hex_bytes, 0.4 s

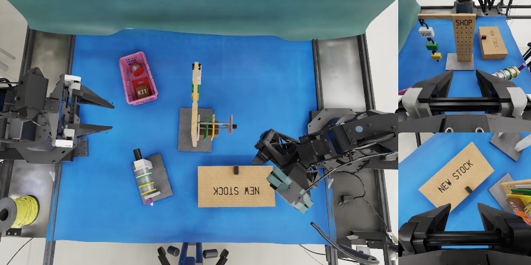R 163 578 18, -41 88 -22, -74 -18 65, 50. L -208 521 137, 90 44 -3, -3 0 -100, 42. Camera 771, 1 98 19, 100 -1 0

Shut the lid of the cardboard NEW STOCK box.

7BA8A56DB6569E8A743C78008008008008008005A1
